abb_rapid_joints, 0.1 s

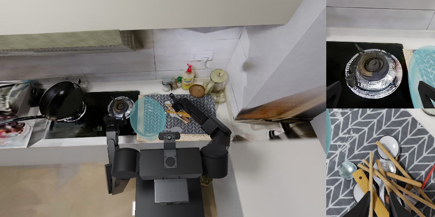R joints -40 23 51 -84 -43 1 66, 510 -64 96, 37 33 -87, 69 -72 2, 23. L joints -7 -18 18 118 26 -5 -46, 401 347 199, 93 1 -37, 2 -100 3, 100. Camera -171 23 1298, 48 0 -88, -3 -100 -2
T_ROB_R: MoveAbsJ [-39.7,22.5,50.9,-83.8,-42.6,0.9,65.7], vmax, fine, tool0;
T_ROB_R: g_MoveTo 22.8;
T_ROB_L: MoveAbsJ [-7.0,-18.2,17.6,117.5,25.7,-4.7,-46.2], vmax, fine, tool0;
T_ROB_L: g_MoveTo 99.6;

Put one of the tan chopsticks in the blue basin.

T_ROB_R: MoveAbsJ [-38.7,21.7,51.6,-83.0,-42.2,1.2,64.4], vmax, fine, tool0;
T_ROB_R: g_MoveTo 23.3;
T_ROB_L: g_MoveTo 99.3;
